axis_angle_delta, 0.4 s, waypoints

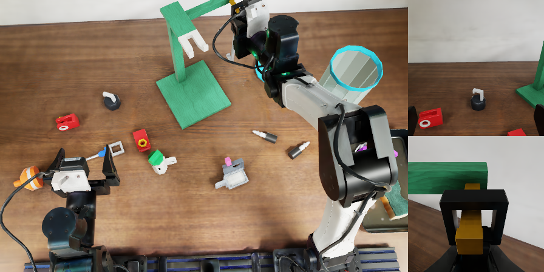R 562 -90 219, 88 43 -23, 44 -90 1, 18. L 242 258 203, 100 4 -6, 4 -100 -2, 94. Camera -1 5 890, 36 0 -93, -4 -100 -1

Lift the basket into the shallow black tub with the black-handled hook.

right position: -0.2 0.0 -0.7; rotation: -0.05 1.00 -0.02 0.8; gripper: 0.0
